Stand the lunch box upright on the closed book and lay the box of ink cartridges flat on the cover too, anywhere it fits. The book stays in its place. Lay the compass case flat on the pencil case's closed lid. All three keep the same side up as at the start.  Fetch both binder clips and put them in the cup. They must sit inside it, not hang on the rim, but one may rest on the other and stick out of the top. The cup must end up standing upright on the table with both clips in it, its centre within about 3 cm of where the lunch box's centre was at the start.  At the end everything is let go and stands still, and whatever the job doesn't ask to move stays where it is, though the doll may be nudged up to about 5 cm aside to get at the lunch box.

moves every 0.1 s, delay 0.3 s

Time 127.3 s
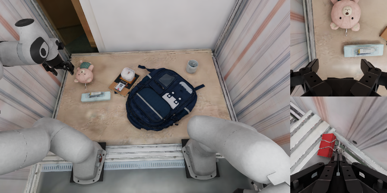C561 R630733268533591525566497425001e567590238 L377681386500600500600500503085e390575275

R492499507
R492499506499499503499
R491499506499499503499
R490499505499498504499
R489499504498498504499
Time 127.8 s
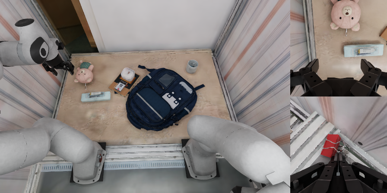C561 R629733271533591527566498425001e567590238 L377681386500600500600500503085e390575275

R488499505498498505499
R488498505498498505499
R488498505498498505499
R489497505499499505499
R489497506499499505499
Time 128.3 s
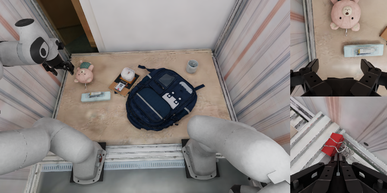C561 R627733273531591528567500426001e567590239 L377681386500600500600500503085e390575275

R490497506499499505499
R490496507499499505499
R490496507499499505499
R491496506499500505499
R491496506499500505499
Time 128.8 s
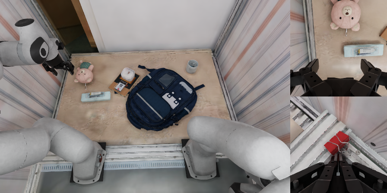C561 R625734276528592528569501427001e570588241 L377681386500600500600500503085e390575275

R491496507499500506499
R492495507500500505499
R493495508500500505499
R493494508500500505499
R493494507500500505499
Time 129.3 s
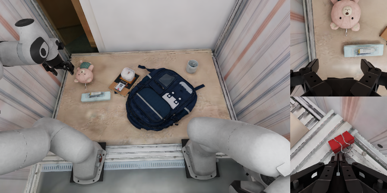C561 R623734278525593528570503429001e572587242 L377681386500600500600500503085e390575275

R494494508500500505499
R495494508499500505499
R495494507499501505499
R496494508499501505499
R496494508499501505499
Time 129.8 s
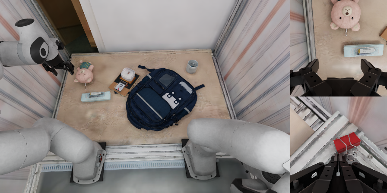C561 R622734281522593529571505430001e576586244 L377681386500600500600500503085e390575275

R496494507500500505499
R497494507500500505499
R497494507500500505499
R499493506499501504499
R500493508500500504499
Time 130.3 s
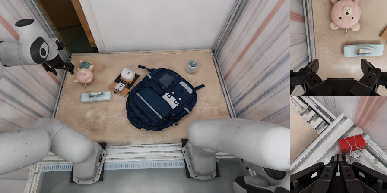C561 R622734285518594529572507431001e580585247 L377681386500600500600500503085e390575275

R500493508500500504499
R500493507500501504499
R502493506499501504499
R503493507499501504499
R503493506500500503499
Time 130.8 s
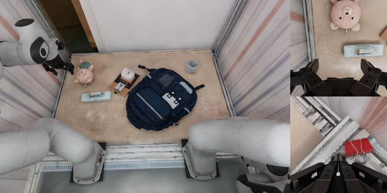C561 R621734288514594530573510432001e585584250 L377681386500600500600500503085e390575275

R503493505
R504493502
R504493498
R504493497
R504493498
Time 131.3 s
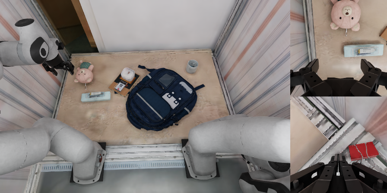C561 R621734291511595529573512433001e588583253 L377681386500600500600500503085e390575275

R504493498
R503494498
R502495498
R500497499
R499499499
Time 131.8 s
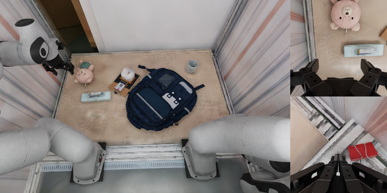C561 R621733291511595530573513433001e589583254 L377681386500600500600500503085e390575275

hold
R498501501
R498501501
R498501501
R498501501
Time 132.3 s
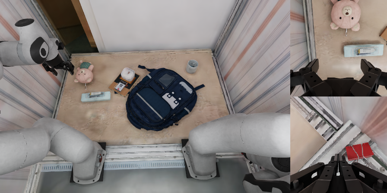C561 R622732290511595529572512432001e589582257 L377681386500600500600500503085e390575275

R498501502
R498501502
R498501502
R499501501
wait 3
R499498499
R499494499
R500489498501501499499
R501485496501501498499
R503483495502501496540
R504483494502501495540
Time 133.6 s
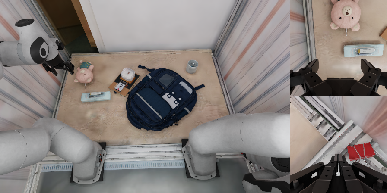C561 R622732291511595530572513432001e589582257 L377681386500600500600500503085e390575275

R506485495502502495540
R507487497502502494540
R509488498503502494540
R511489499504502493537
R511491500505502493528e479507481
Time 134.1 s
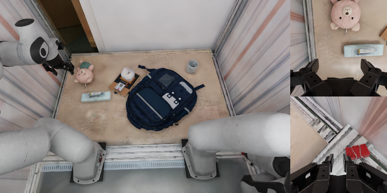C561 R623727290515593534571514431025e583581256 L377681386500600500600500503085e390575275

R513493501506502493520e479510476
R513494503506502493512
R510497502505500495500
R508498501503499496500
R507499500501499497500
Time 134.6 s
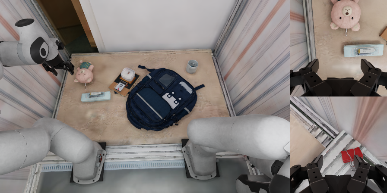C561 R626724289522590537569513429063e578581253 L377681386500600500600500503085e390575275

R506499498500498497500
R505500497499498498500
R505500497
R505500497
R503500498
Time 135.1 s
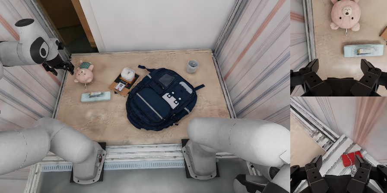C561 R627723290525588541569514429066e575583249 L377681386500600500600500503085e390575275

Re497502496
hold
hold
hold
hold
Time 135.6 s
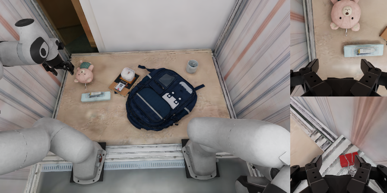C561 R628723290525588541571512430066e575583248 L377681386500600500600500503085e390575275

hold
hold
hold
hold
hold
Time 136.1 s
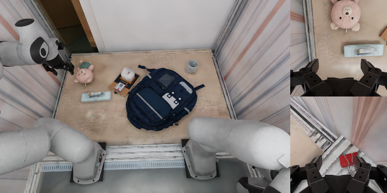C561 R628723290526587541570513430066e574584247 L377681386500600500600500503085e390575275

R501500497500498498500
R502500495499496496500
R503500493499495495500
R504500493499493494500
R504500492499492493500
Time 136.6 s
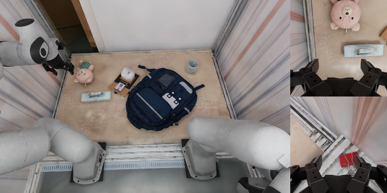C561 R628723289526588541571512430066e574584247 L377681386500600500600500503085e390575275

R505500493499491493500
R505500493499491492500
R505500493499491492500
R504500493499491492500
R504502495500492493500
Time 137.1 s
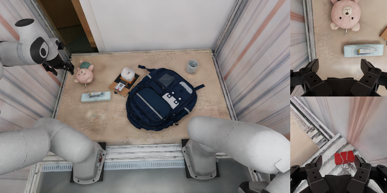C561 R629723286527587541575507434066e572585245 L377681386500600500600500503085e390575275

R503505497500493494500
R502505499501495496500
R501507500501497497500e501508490
R499509501501497498500e502508490
R499510502
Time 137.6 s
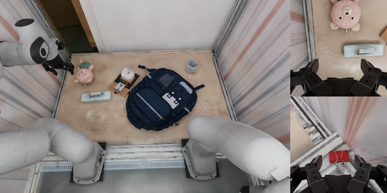C561 R631724283530586541581500441066e570588241 L377681386500600500600500503085e390575275

R499510504
R501510504
R502510504
R502511503
R502511502
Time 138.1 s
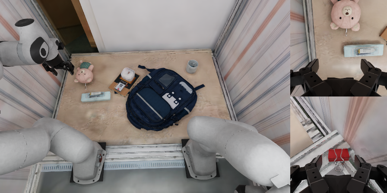C561 R630727283531585542582498443066e570591237 L377681386500600500600500503085e390575275

R501511502
R501511502
R500512502
R500512502
R499509502
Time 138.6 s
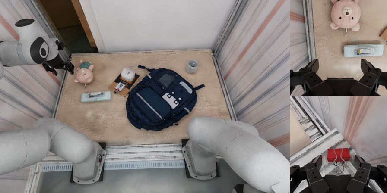C561 R631730283531585542582499442066e570594234 L377681386500600500600500503085e390575275

R499506502
R498504502
R498504501
R498503501
R498503501
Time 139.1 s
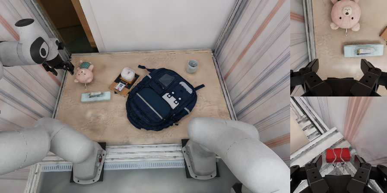C561 R631733283532585543581499442066e570597231 L377681386500600500600500503085e390575275

hold
hold
hold
R502499500
R502498500
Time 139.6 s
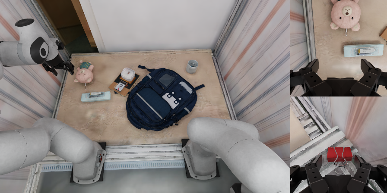C561 R630734283531585543583498444066e571597231 L377681386500600500600500503085e390575275

hold
hold
hold
hold
hold
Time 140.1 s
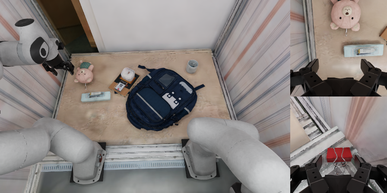C561 R631734283531585543583498444066e571598231 L377681386500600500600500503085e390575275

R499499500500500500460
R499499500500500500460
R499499500500500500460
R499499500500500500460
R499499500500500500460
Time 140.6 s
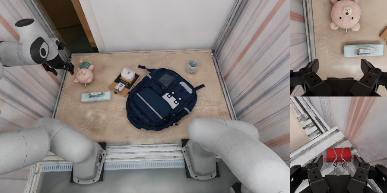C561 R631734283531585543582498443058e571598231 L377681386500600500600500503085e390575275

R499499500500500500460
R499499500500500500460
hold
hold
hold
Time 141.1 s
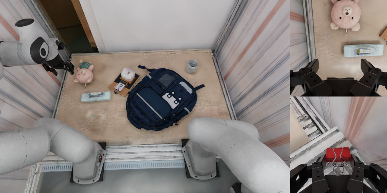C561 R631734283531585543582499443049e571598231 L377681386500600500600500503085e390575275

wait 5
R499484494497501499490
R500469488494502498490
R499459485492503498490
R495457484490503500490
R491462487490503502490
R489469492491503503490
R489476496492502503490
R489482499493502503490
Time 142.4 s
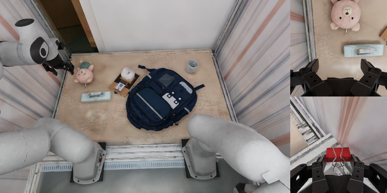C561 R633721280537584539581492441049e565588241 L377681386500600500600500503085e390575275

R490486501495502503490
R491488502496502503490
R493489504497502503490
R495489505498503503490e489494521
R497487509499504502490e482496516
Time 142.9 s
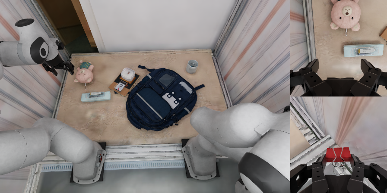C561 R632711280537587532579488440049e564576261 L377681386500600500600500503085e390575275

R499484511499504501490
R503481514499504500490
R503480516499504499490
R503481521499505499490
R502482525499505499490
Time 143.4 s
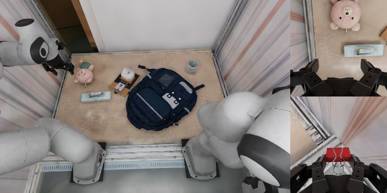C561 R629708284533590529579490439049e563573271 L377681386500600500600500503085e390575275

R501482531499505499490
R501483534500505499490
R500484538500506498490
R500484541500506498490
R502486530500505497490
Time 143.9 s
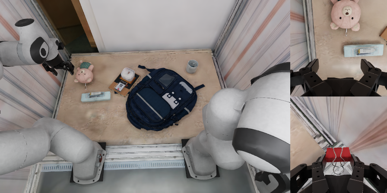C561 R628705293531591527577493437049e558572278 L377681386500600500600500503085e390575275

R503486532501505496490
R504487535502506495490
R504488534502506495490
R504488539502505494490
R504489542502505493490
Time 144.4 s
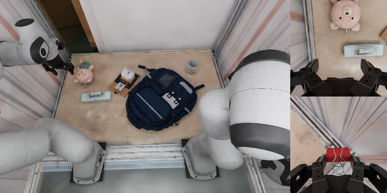C561 R625702307529592527575496434049e553571285 L377681386500600500600500503085e390575275

R505489544501505493490
R505490546502505492490
R505490547502505492490e479505494
R505490548503505492490e483505492
R504489550504505492490
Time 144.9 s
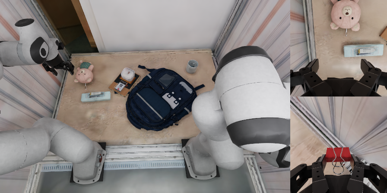C561 R623700323530591530573499431049e548572288 L377681386500600500600500503085e390575275

R506488552504504491490
R507488552504504491490
R507487553505504491490
R507487555506504491490
R507487556506504492490
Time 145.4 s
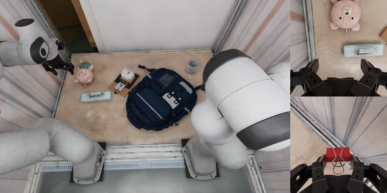C561 R621700340534589531570498429049e546573288 L377681386500600500600500503085e390575275

R505489557507505493490
R503490558507506495490
R502491559508507496490e515496515
R503492548506506497490e511497518
R502492550508508499490
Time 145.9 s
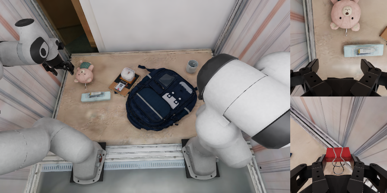C561 R620699356540585534568497427049e546573288 L377681386500600500600500503085e390575275

R501491551509510501490
R500492555511512502490
R500492546509509501490
R496493547510512503490
R493493550512516506490
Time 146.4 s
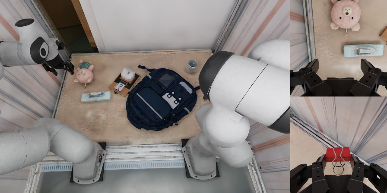C561 R617698371543583536562502421049e550572293 L377681386500600500600500503085e390575275

R495493543510514504490
R493493542511515506490
R492493541512517508490
R490493540513520510490
R488494539513522511490
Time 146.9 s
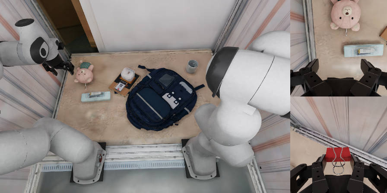C561 R614698384543582538549514414049e555571297 L377681386500600500600500503085e390575275

R487494535513522512490
R487494532513522512490
R488494528512523513490
R488494526511523513490
R488494524511523513490
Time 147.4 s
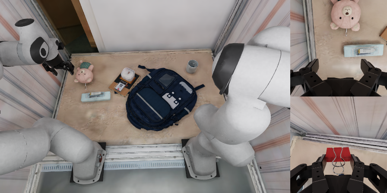C561 R608699395538584539521533408049e560571300 L377681386500600500600500503085e390575275

R487494523510523513490
R486494522510523514490
R485494521510523514490
R484494520509523514490
R484494519509524514490
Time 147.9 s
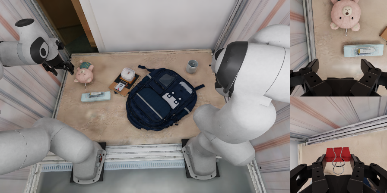C561 R603700400532586538488544411049e563571302 L377681386500600500600500503085e390575275

R483494519508524515490
R484494519508524515490
R484495518507524515490
R484495518507524514490
R483495520506524514490
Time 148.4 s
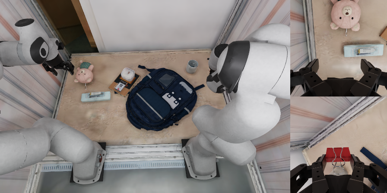C561 R598700405526589538455546424049e564571304 L377681386500600500600500503085e390575275

R482494522506524515490
R482493526506523515490
R481492529506523515490
R481492532505524516490
R480493534505524516490
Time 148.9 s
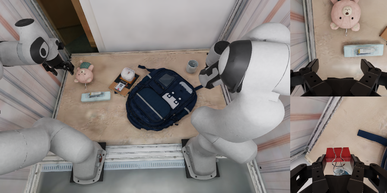C561 R593701408519591538429539442049e566571305 L377681386500600500600500503085e390575275

R478492540505523517490
R476492545505523517490
R476493549504521517490
R476494549504519515490
R478495546503516513490
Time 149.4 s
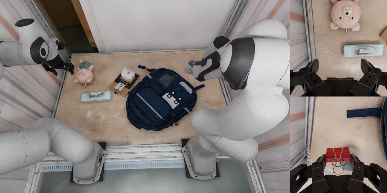C561 R586702416511592539408524470049e568573310 L377681386500600500600500503085e390575275

R483495536502511510490
R486498530502508507490
R489500526501507506490
R489501524501507505490
R490500523502505504490
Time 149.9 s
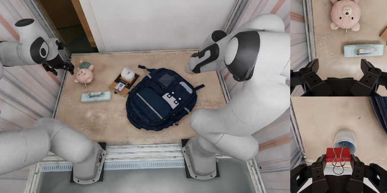C561 R580702427504591540401509489049e573575318 L377681386500600500600500503085e390575275

R492498522502504503490
R492497521503504502490
R493496521503504502490
R492496521503504502490
R492494520503503501490
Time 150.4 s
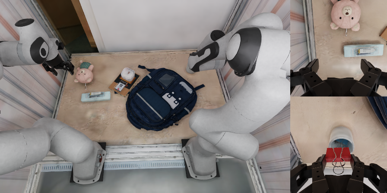C561 R577706431501592539400503495049e576577322 L377681386500600500600500503085e390575275

R494492519504502501490
R495491517504501500490
R495490515504500500490
R496489515503500500490
R495489514503500500490
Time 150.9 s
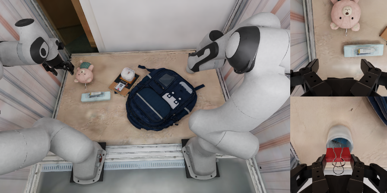C561 R576708433500592539400500499049e577579326 L377681386500600500600500503085e390575275

R495490512
R495494508
R497497504
hold
hold
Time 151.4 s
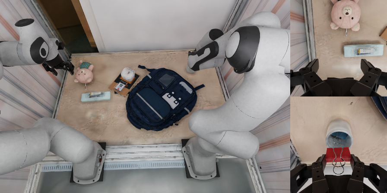C561 R576706436500591542400500499049e577579326 L377681386500600500600500503085e390575275

R501501498
hold
hold
hold
hold
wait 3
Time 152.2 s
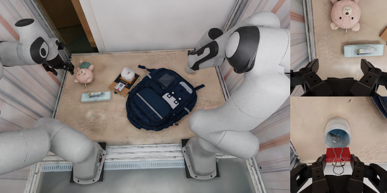C561 R575705437499591542400500499049e577579326 L377681386500600500600500503085e390575275

hold
R500502496
R500503493
R500504492
R500505490
R501506490
R501505491
R501506494
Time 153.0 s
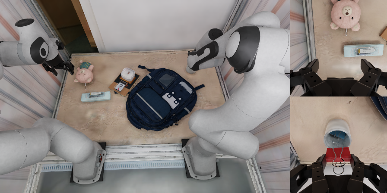C561 R575706436499591541400500499049e577579326 L377681386500600500600500503085e390575275

R501507496
R500508498
R498509499
R498510500e493503509
R498509500e492503509
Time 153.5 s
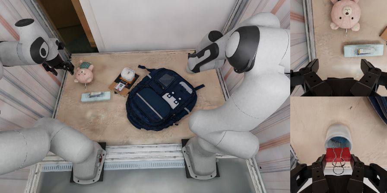C561 R576708433500592540400500499049e577579326 L377681386500600500600500503085e390575275

R498509501
R498509501
R500508500
R501509501
R501509501
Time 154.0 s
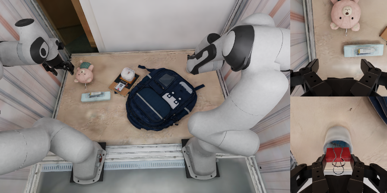C561 R575712433500592540400500500049e576580329 L377681386500600500600500503085e390575275

R500509501
R500506502
R500503502
R500500502
R501499503
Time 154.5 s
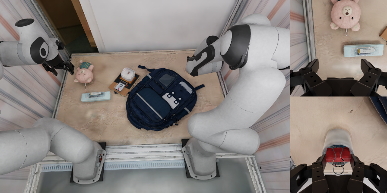C561 R575716433500592540400500499049e576582332 L377681386500600500600500503085e390575275

R500499503
R500499503
R500499502
hold
hold
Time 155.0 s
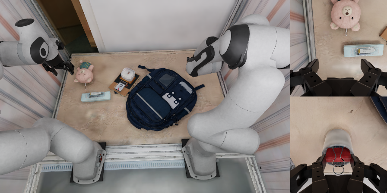C561 R575716433500592540400500499049e576582332 L377681386500600500600500503085e390575275

hold
hold
hold
hold
hold
